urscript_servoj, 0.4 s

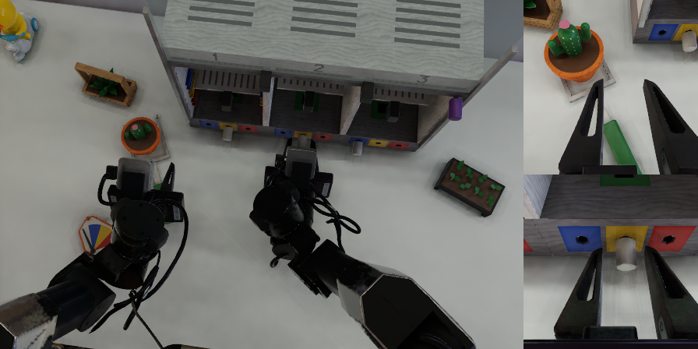R joints 53 138 -73 -36 -45 22, 421 21 26, 94 4 -34, 5 -100 0, 33. L joints -29 92 -23 -37 27 -17, 331 235 81, 87 4 -49, 5 -100 0, 33. Camera 147 42 855, 25 4 -97, 16 -99 0
servoj([0.9176, 2.4058, -1.2691, -0.6245, -0.7892, 0.3830]) # right
rq_move(166) # right
servoj([-0.5105, 1.6083, -0.3951, -0.6388, 0.4760, -0.3006]) # left
rq_move(168) # left

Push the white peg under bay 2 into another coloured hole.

servoj([0.9118, 2.4124, -1.2750, -0.6263, -0.7846, 0.3757]) # right
rq_move(255) # right
rq_move(165) # left
